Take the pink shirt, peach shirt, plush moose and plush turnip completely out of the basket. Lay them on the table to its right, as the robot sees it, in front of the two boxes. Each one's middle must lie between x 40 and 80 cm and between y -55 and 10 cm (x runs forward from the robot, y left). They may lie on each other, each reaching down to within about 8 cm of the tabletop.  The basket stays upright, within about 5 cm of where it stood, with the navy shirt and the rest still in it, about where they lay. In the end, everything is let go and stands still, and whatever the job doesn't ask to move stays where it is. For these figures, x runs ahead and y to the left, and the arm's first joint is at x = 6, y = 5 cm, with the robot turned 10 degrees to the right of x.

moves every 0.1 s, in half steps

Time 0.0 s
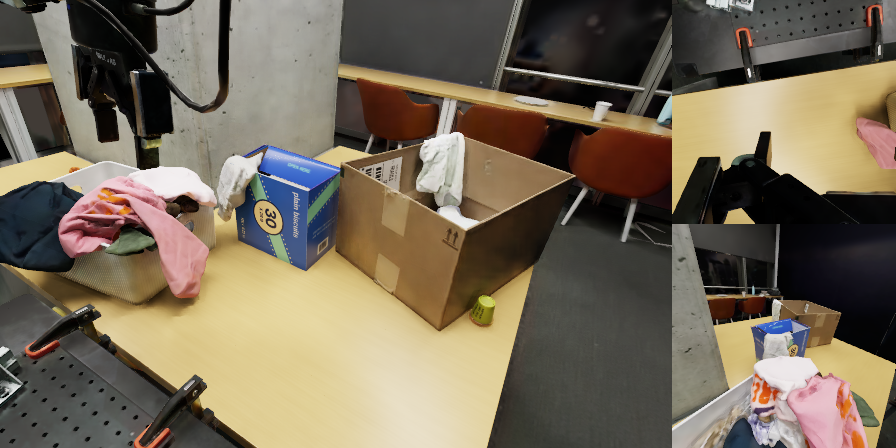C531 R444545353490599495424496564089e379451264

R484512522502510501460
R469524545503520499460
R453536567504530499460
R461534557504524499468
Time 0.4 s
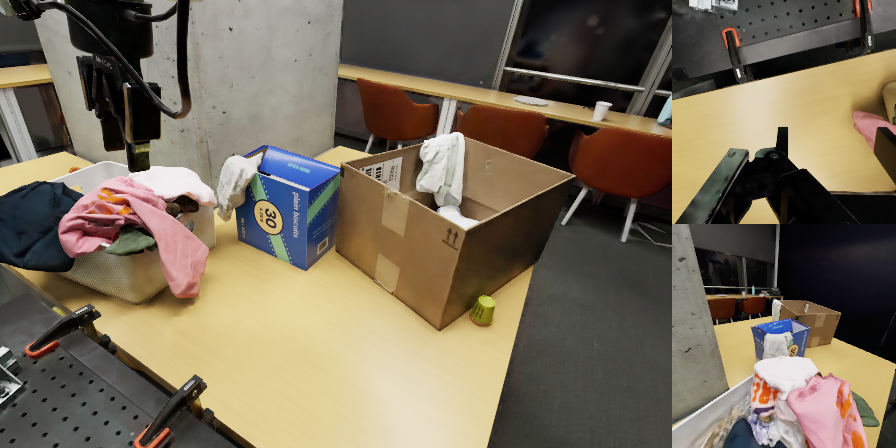C531 R440548359491600497429496570061e379451266

R458538560504526499479
R459538562506530500489
R452540573507534498500
R461532557506526500500
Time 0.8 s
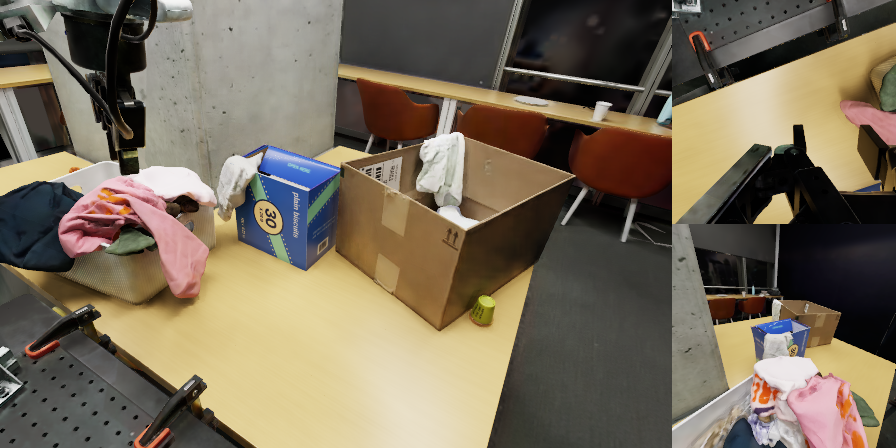C531 R435553368491600500439495579044e380450269

R458534558506526500500
R458536560506530500500
R453540569506534500500
R460532554506526500500
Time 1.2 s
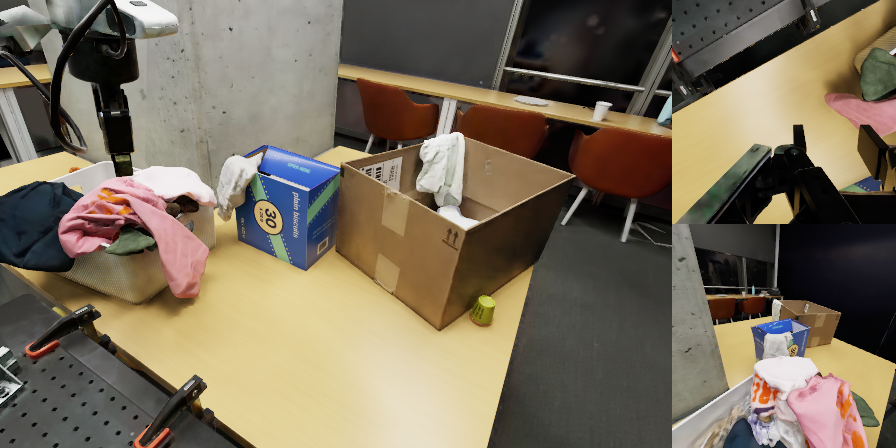C531 R429558376493600503450493586044e381450274

R458534558506528500500
R457536562506530500500
R450540570506534500500
R460534554506526502500
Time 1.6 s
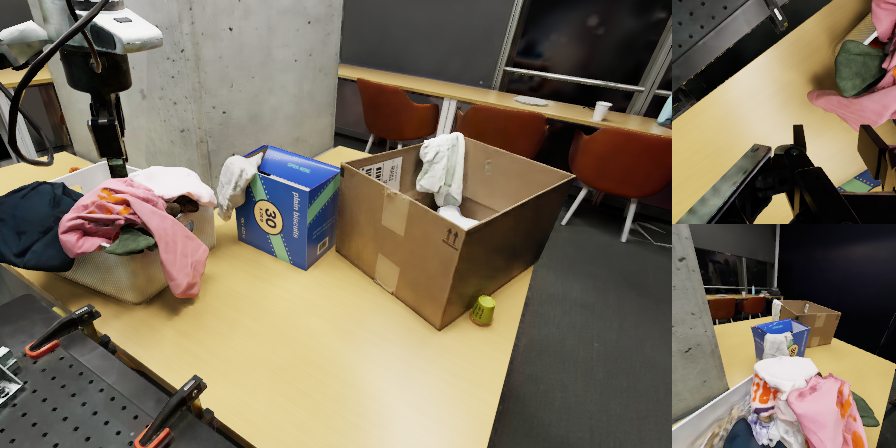C531 R423562385494600507462492592044e383450279

R458534558506528502500
R458534564506530502500
R453538575506534500500
R462528561506526502500
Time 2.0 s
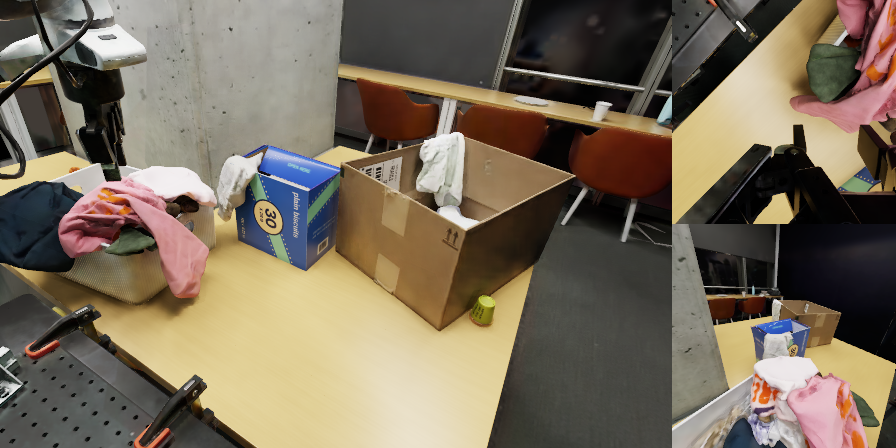C531 R416568392496599510475489596044e385450284

R460530565504526501500
R464532568504530499500
R460536578505534497500
R467530563503524497500
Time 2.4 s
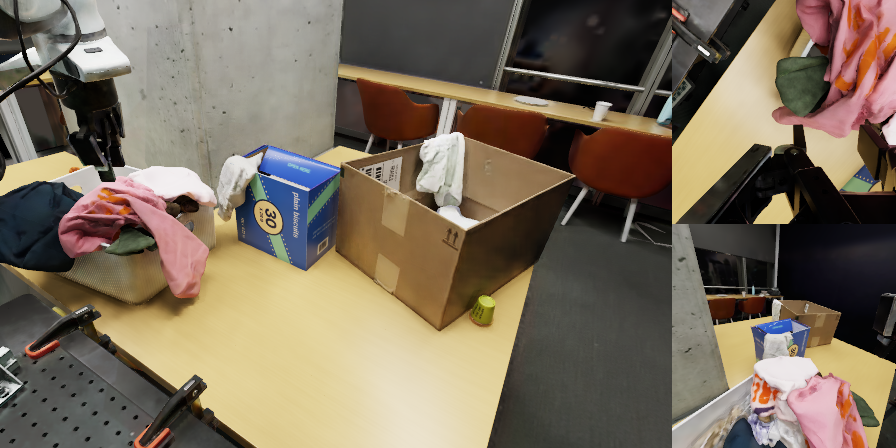C531 R410572401497599513489487599044e387451291

R464532566503524499500
R465534571504528499500
R463536576505532497500
R467530565504524499500
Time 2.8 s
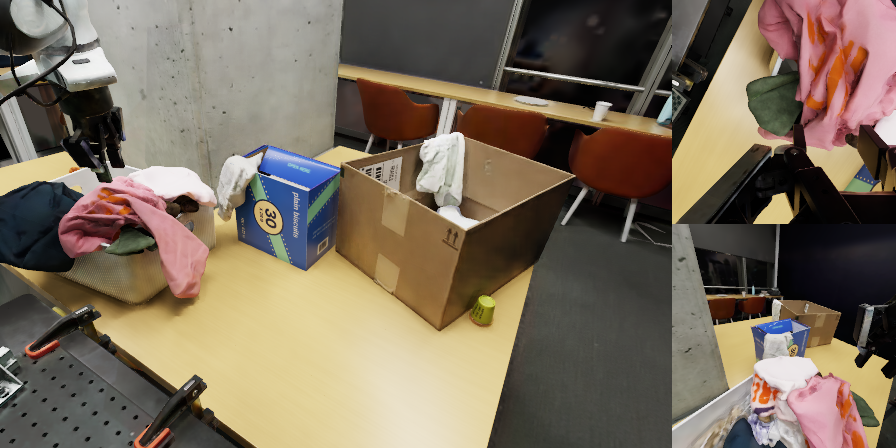C531 R405577409500599515502485599044e390453298

R468530559503520499500
R475524553503516499500
R480520550503514499500
R482518545503510499500
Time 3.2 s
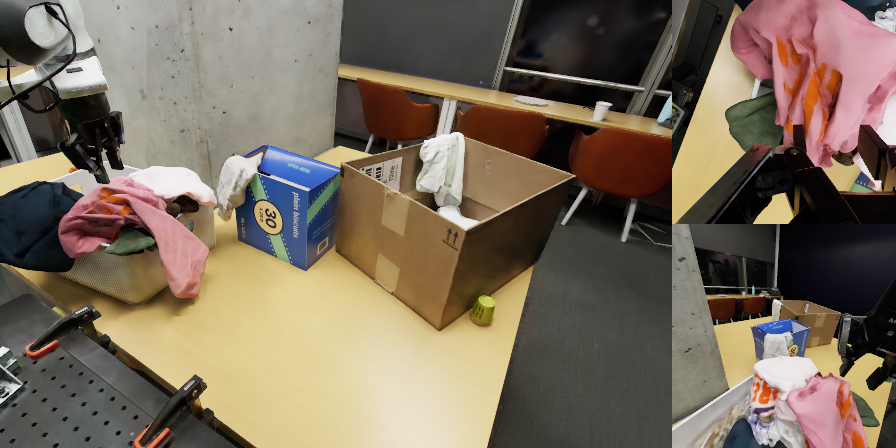C531 R400580415501599516510484598044e392455304

R485516539503508499500
R489514534503508499500
R490512530503506499500
R491510527503506499500
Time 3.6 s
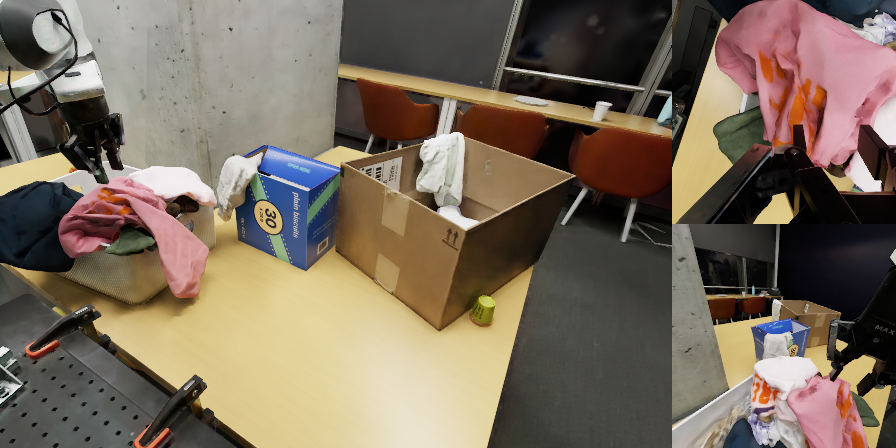C531 R398582419502599516513484598044e393457308

R494510525
R494508525503506499500
R497506522
R501504517
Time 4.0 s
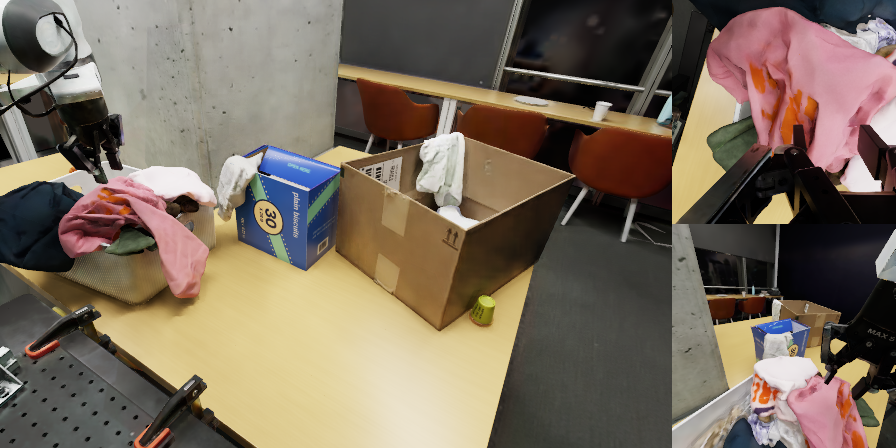C531 R396583421502599517515483597044e393458310

R504504514
R505502510
R505502510
R503500509
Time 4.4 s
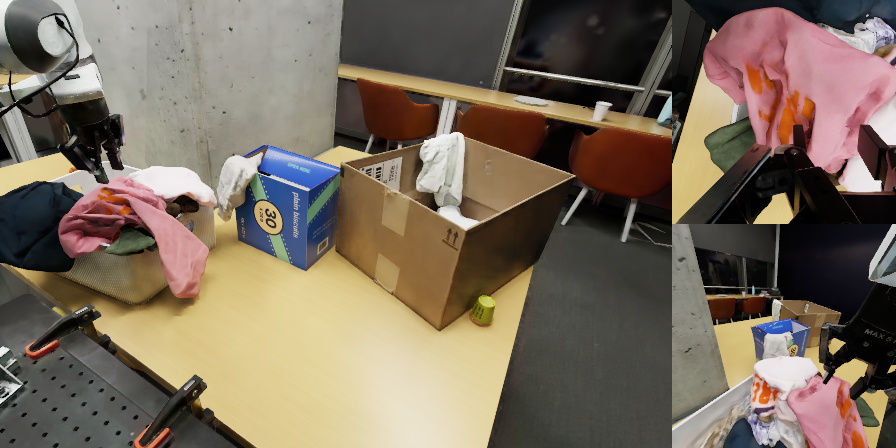C531 R397583422502599517515483597044e394458310

R504500508
R503502505
hold
hold
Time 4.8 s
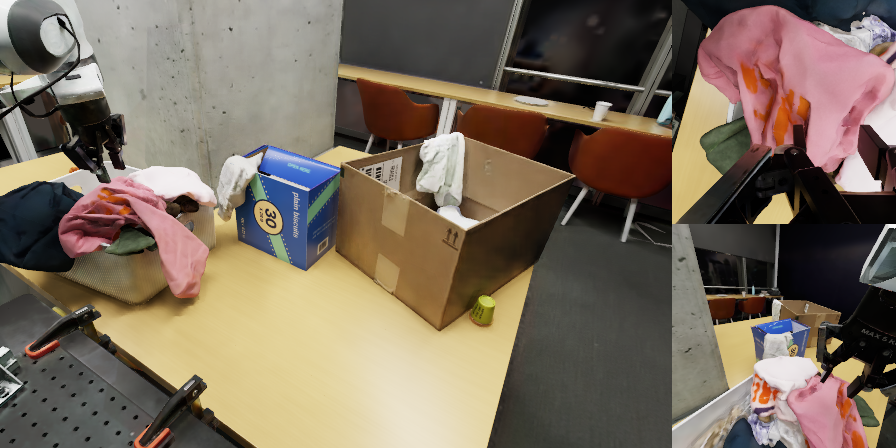C531 R397584422503598517516482597044e394458311

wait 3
R499504497
R499510496
R499514496
R500518494
R498520493
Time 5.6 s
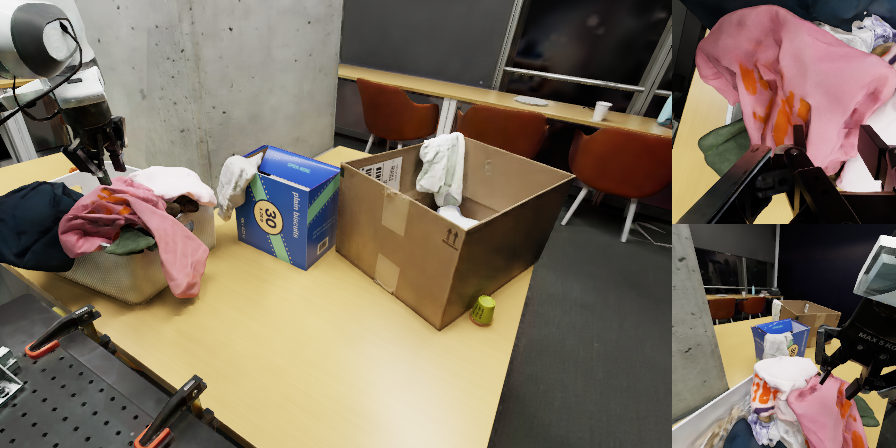C531 R397585423503598517516482597044e394459312

R499520491
R499520491
R501522492
R501520492
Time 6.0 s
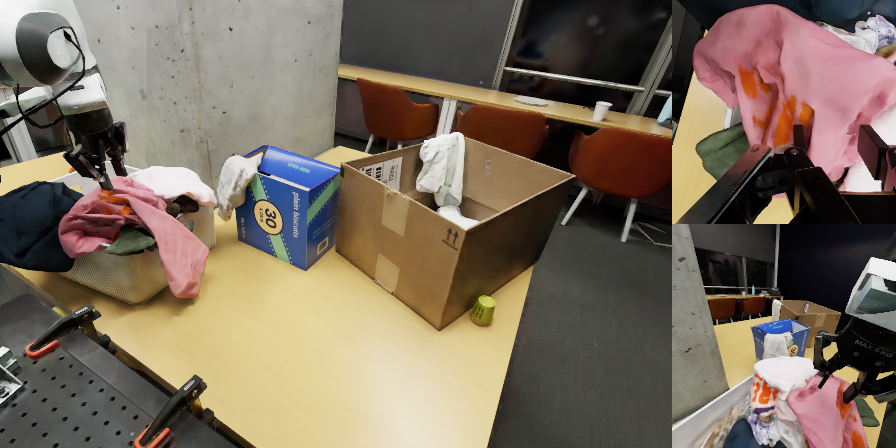C531 R397588423503598517516482597044e395460314

R501520492
R500520494
R500518494
R500520494
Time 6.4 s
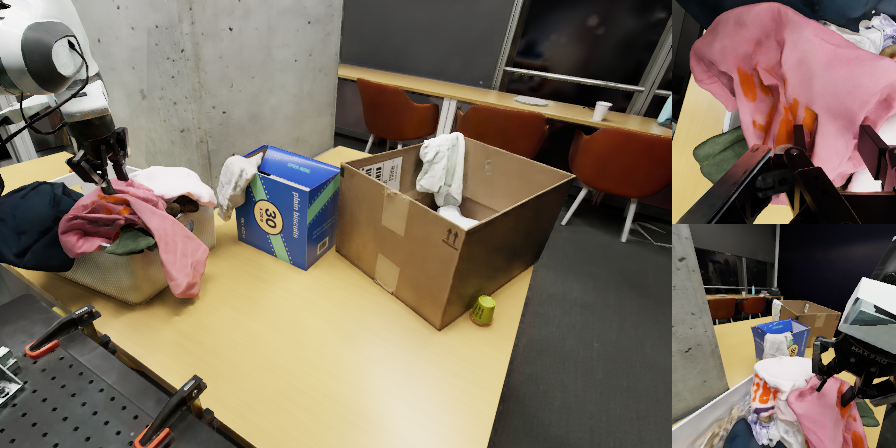C531 R397591423503598517515482597044e395461315

R499520496
R499520496
R499520496
R499520497
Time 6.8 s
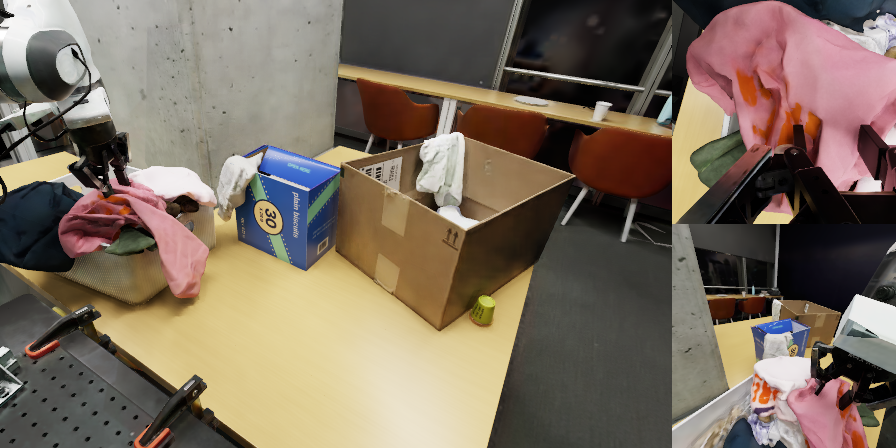C531 R397593423503598517515482597044e396462317

R501518498
R501518498
R501520498
R500518500
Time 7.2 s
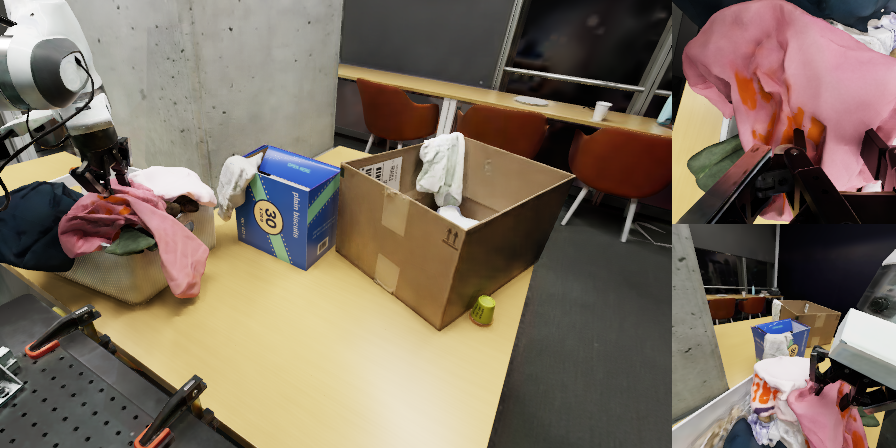C531 R397596423503598518515482597044e396462318

R500520500
R499520502
R499522502
R501526503
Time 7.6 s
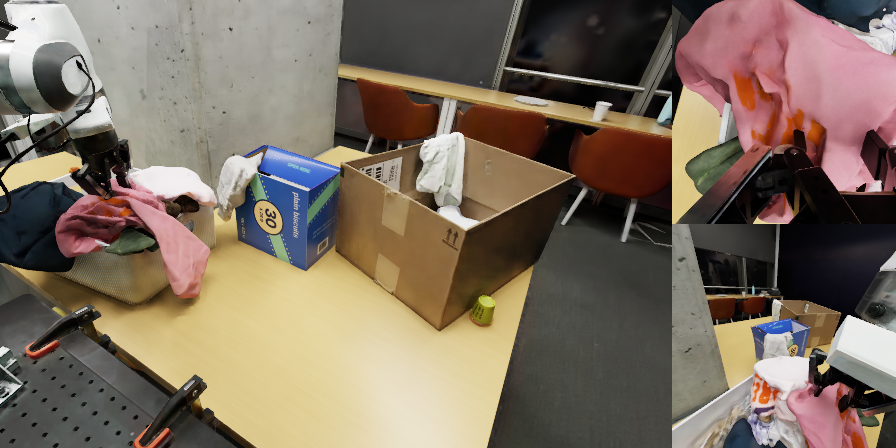C531 R397597423503598518516482597044e396463319

R501530503
R501532503
R500500500
R500500500500500500500
